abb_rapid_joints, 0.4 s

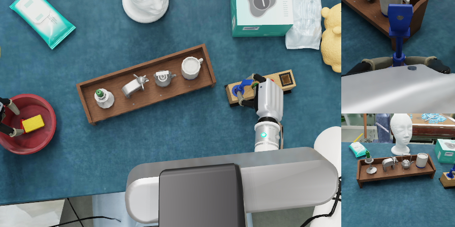R joints 49 -94 -2 -104 -16 97 7, 414 -238 90, 46 65 -61, 82 -58 1, 17, tips -6 79 129, -6 121 135, -13 89 82, -31 89 77, -50 95 73. L joints -81 -62 53 -99 48 47 -48, 388 369 129, -18 -46 -87, 92 24 -31, 49, tips -6 58 131, -5 129 138, 6 83 82, 24 84 76, 43 90 74. Camera 210 -16 1111, 15 -2 -99, -12 -99 0
T_ROB_R: MoveAbsJ [49.1,-94.1,-2.0,-103.5,-16.0,97.2,7.2], vmax, fine, tool0;
T_ROB_R: g_MoveTo 16.6;
T_ROB_R: Set_thumb [-6.0,78.5,129.2];
T_ROB_R: Set_index [-5.8,121.3,135.4];
T_ROB_R: Set_middle [-13.5,88.6,82.5];
T_ROB_R: Set_ring [-30.9,89.0,77.1];
T_ROB_R: Set_little [-49.6,94.7,73.5];
T_ROB_L: MoveAbsJ [-81.0,-62.2,53.4,-98.9,48.1,47.0,-47.5], vmax, fine, tool0;
T_ROB_L: g_MoveTo 49.4;
T_ROB_L: Set_thumb [-6.3,58.0,130.9];
T_ROB_L: Set_index [-5.2,129.2,138.2];
T_ROB_L: Set_middle [6.3,83.4,81.6];
T_ROB_L: Set_ring [24.3,84.1,76.4];
T_ROB_L: Set_little [43.0,89.9,74.1];

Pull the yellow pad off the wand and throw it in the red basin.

T_ROB_R: MoveAbsJ [48.7,-95.1,-2.4,-102.1,-16.4,96.7,7.6], vmax, fine, tool0;
T_ROB_R: g_MoveTo 0.0;
T_ROB_R: Set_thumb [-6.0,78.1,129.4];
T_ROB_R: Set_index [-5.8,120.9,135.3];
T_ROB_L: g_MoveTo 55.9;
T_ROB_L: Set_thumb [-6.3,58.3,130.9];
T_ROB_L: Set_index [-5.1,129.0,138.1];
T_ROB_L: Set_ring [24.3,84.1,76.5];
T_ROB_L: Set_little [43.0,89.9,74.0];
